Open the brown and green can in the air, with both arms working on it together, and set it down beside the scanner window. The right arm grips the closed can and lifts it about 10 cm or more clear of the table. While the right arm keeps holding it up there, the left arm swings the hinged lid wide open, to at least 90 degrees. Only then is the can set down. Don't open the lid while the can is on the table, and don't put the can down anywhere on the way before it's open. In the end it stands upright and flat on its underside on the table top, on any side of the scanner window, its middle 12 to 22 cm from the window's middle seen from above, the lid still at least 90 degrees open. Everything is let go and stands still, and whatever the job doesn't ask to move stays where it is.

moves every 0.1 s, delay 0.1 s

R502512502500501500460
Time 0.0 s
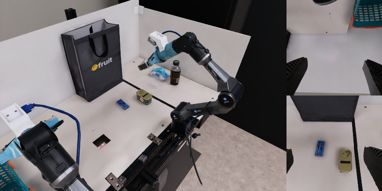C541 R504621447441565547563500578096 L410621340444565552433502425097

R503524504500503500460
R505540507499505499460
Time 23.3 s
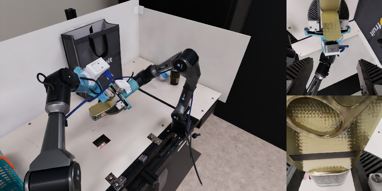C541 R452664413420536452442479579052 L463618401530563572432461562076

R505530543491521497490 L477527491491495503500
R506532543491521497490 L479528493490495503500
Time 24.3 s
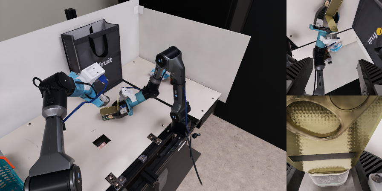C541 R456692433412544480480503598052 L458623398526568569431463562076

R497499499500500504490 L500504501
R498499498
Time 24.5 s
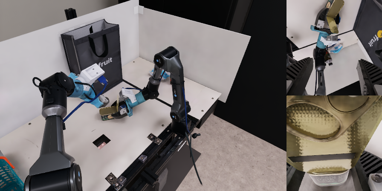C541 R455692433411542481480502598052 L458624398526569568431464563076

R499499498
R500498498
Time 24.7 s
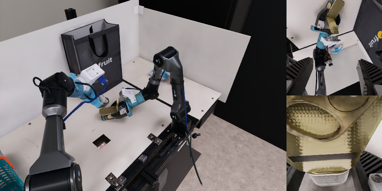C541 R455692434411542481480502598052 L458624398526569568431464563076

R500499498
R501499498
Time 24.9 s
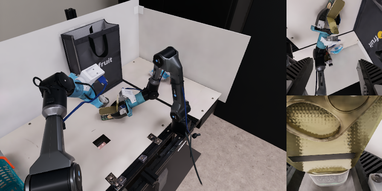C541 R455692434411542481480502598052 L458624398526569568431464563076

R500499498
R500499498
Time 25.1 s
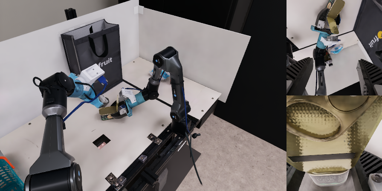C541 R455692434411541481480502598052 L458624398526569568431464563076

R501499498
hold
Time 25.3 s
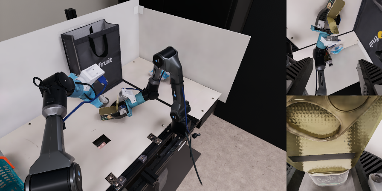C541 R455692433411541481480502598052 L458624398526569568431464563076

hold
hold
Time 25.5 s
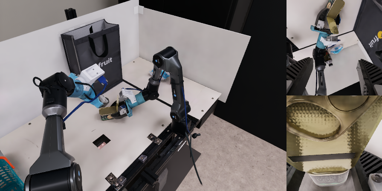C541 R455692433411541481480502598052 L458624398526569568431464563076

hold
hold
R500499500500499500524
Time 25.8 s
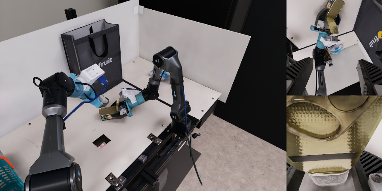C541 R455692433411541481480502598052 L458624398526569568431464563076

R501498500500499500524
R505494501500500500529
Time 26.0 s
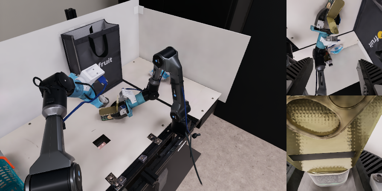C541 R455692433411541480479502598071 L458624398526569568431464563076

R509489503500500501512
R518480506501500501509
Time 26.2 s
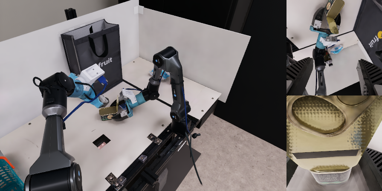C541 R457692432411541480479503598083 L458624398526569568431464563076

R524474508501500501505
R526472508
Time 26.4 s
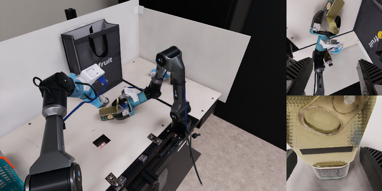C541 R460687434411540480479503598087 L458624398526569568431464563076

R526475507
R520481505
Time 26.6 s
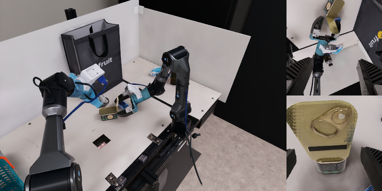C541 R465683435411540480479502598087 L458624398526569568431464563076

R514486504
R507491502
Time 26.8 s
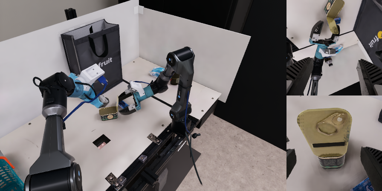C541 R467681435411540479479503598087 L458624398526569568431464563076

R503494503
R501496503
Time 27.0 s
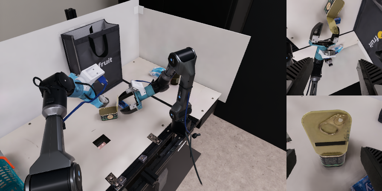C541 R468681435411540479478503598087 L458624398526569568431464563076

R500496503
R500496503
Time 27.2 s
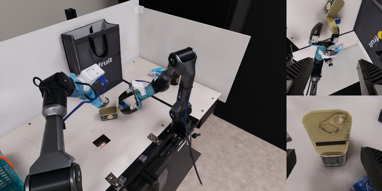C541 R468681435411541479478504598087 L458624398526569568431464563076

R500496503
R500497503
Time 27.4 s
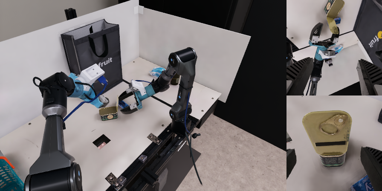C541 R468680435411540479479503598087 L458624398526569568431464563076

R500498502
hold
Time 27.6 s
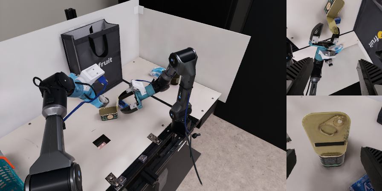C541 R468680436411540480479502598087 L458624398526569568431464563076

hold
hold
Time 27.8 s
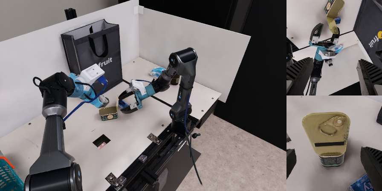C541 R468680436411540480479502598087 L458624398526569568431464563076

hold
hold
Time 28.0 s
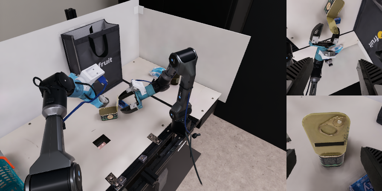C541 R468680436411540480479502598087 L458624398526569568431464563076

hold
hold
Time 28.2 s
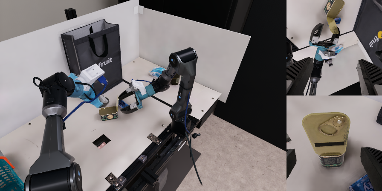C541 R468680436411540480479502598087 L458624398526569568431464563076

hold
hold
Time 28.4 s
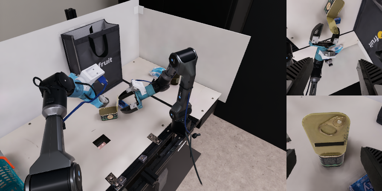C541 R468680436411540480479502598087 L458624398526569568431464563076

hold
hold
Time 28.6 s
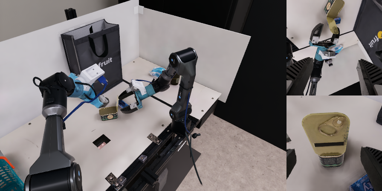C541 R468680436411540480479502598087 L458624398526569568431464563076

hold
hold
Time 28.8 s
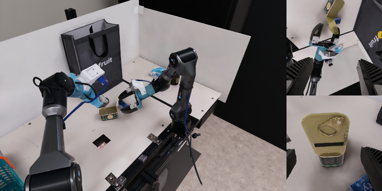C541 R468680436411540480479502598087 L458624398526569568431464563076

done
